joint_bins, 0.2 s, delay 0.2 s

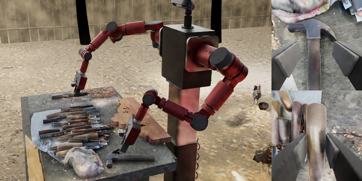R joints -11 61 135 43 -58 30 7, 584 -451 102, 34 1 -94, 1 -100 0, 29. L joints 52 93 -58 -80 -12 89 -15, 485 292 78, 41 -15 -90, -33 -94 0, 58. Camera 910 1612 876, -33 -88 -34, -94 35 0

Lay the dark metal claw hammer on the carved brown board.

128 128 128 128 128 128 128 0 128 127 128 128 128 127 129 189
